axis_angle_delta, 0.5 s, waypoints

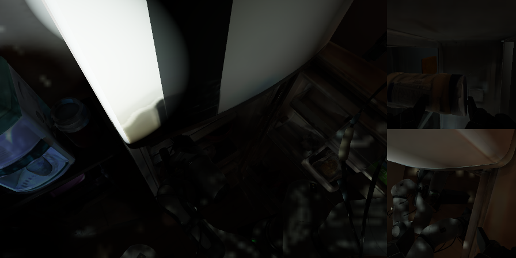R 276 -456 499, -14 64 -75, 42 -65 -63, 89. L 490 11 124, 95 25 -19, 18 4 98, 66. Camera 16 62 906, 46 -16 -87, -33 -95 0

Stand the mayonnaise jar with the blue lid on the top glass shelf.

right position: 0.0 0.0 0.1; rotation: -0.95 0.31 0.01 0.1; gripper: 8.9
left position: -6.6 -1.3 1.8; rotation: -0.04 -0.98 -0.20 2.2; gripper: 6.6
